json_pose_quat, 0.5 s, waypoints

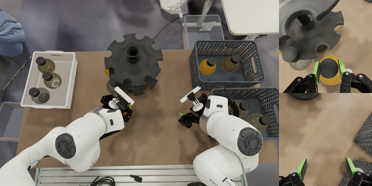R 473 -221 109, 46 18 -87, 60 -78 15, 85. L 504 56 123, 56 -40 -72, -63 -77 -6, 41. Camera 292 -5 862, 32 0 -95, -1 -100 0
{"right": {"position": [0.473, -0.221, 0.109], "rotation": [0.008, -0.908, -0.329, -0.258], "gripper": 0.085}, "left": {"position": [0.504, 0.056, 0.123], "rotation": [0.098, 0.870, -0.322, 0.359], "gripper": 0.041}}

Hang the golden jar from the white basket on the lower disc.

{"left": {"position": [0.507, 0.048, 0.117], "rotation": [0.099, 0.867, -0.327, 0.363], "gripper": 0.031}}
